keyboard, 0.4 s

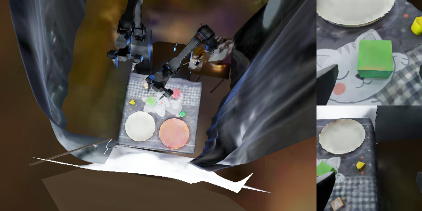R -188 1158 431, -13 66 -74, -98 1 19, 85. L -21 1348 328, -44 69 -57, -78 1 62, 85. Camera 1439, 0 98 19, 100 0 0

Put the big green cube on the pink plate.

L> a3 f8 s5 e1
